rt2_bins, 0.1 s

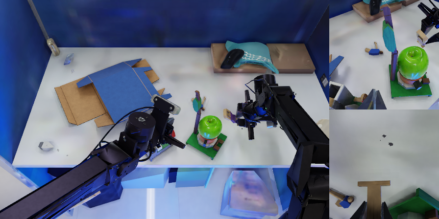R 480 -287 67, 31 21 -93, -95 6 -31, 13. L 396 -40 215, 69 -57 -44, -63 -78 1, 0. Camera -6 3 854, 57 -3 -82, -6 -100 0

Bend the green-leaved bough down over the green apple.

0 121 130 129 139 129 120 255 133 124 127 127 125 127 255
